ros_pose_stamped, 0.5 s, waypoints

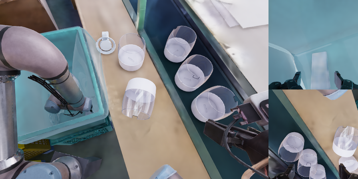R 256 -193 415, 48 -1 -88, -2 100 -2, 88. L 345 358 -248, -20 -36 -91, -28 91 -30, 70. Camera 150 31 740, 41 3 -91, 22 -97 6
right_pose: {position: {x: 0.2555, y: -0.1931, z: 0.4151}, orientation: {x: -0.012, y: 0.969, z: -0.007, w: 0.245}}
right_gripper: {position: 0.0876}
left_pose: {position: {x: 0.3450, y: 0.3576, z: -0.2478}, orientation: {x: 0.122, y: -0.970, z: 0.171, w: 0.124}}
left_gripper: {position: 0.0696}

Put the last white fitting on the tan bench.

left_pose: {position: {x: 0.3436, y: 0.3565, z: -0.2868}, orientation: {x: 0.122, y: -0.970, z: 0.171, w: 0.124}}
left_gripper: {position: 0.0697}
